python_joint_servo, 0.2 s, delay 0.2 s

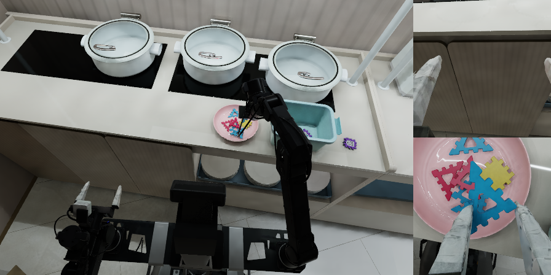R joints 22 132 -133 60 -8 16, 470 -157 123, 50 8 -86, 9 -100 -4, 42. L joints -1 2 1 -1 -1 2, 134 330 112, 100 -1 -6, -1 -100 -6, 99. Camera -120 -27 894, 52 3 -85, 8 -100 1
right.servo_j([0.392, 2.298, -2.313, 1.041, -0.133, 0.288])
right.gripper.move(0.042)
left.servo_j([-0.012, 0.034, 0.019, -0.013, -0.015, 0.040])
left.gripper.move(0.099)

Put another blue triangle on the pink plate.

right.servo_j([0.384, 2.466, -2.368, 0.964, -0.106, 0.263])
right.gripper.move(0.034)
